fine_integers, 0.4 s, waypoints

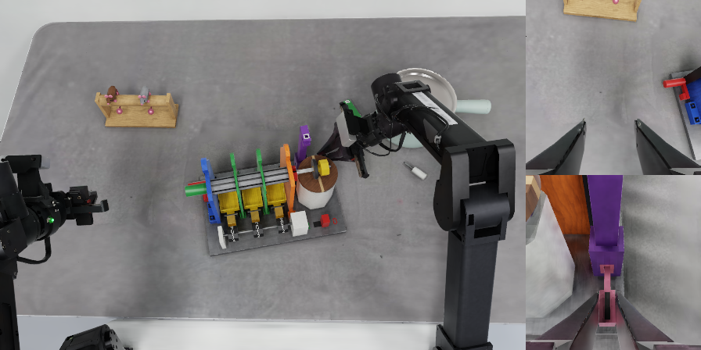R 419 -98 45, -14 74 -66, 98 18 0, 12. L 251 332 214, 59 -9 -80, 2 -99 12, 33. Camera -1 2 866, 41 4 -91, 2 -100 -3
41853,-9822,4485,-15331,-18385,-6941,1176,25077,33180,21427,28754,828,9445,3335

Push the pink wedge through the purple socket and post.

41822,-9582,3998,-15304,-18557,-6808,874,25006,33248,21477,28773,822,9444,3398
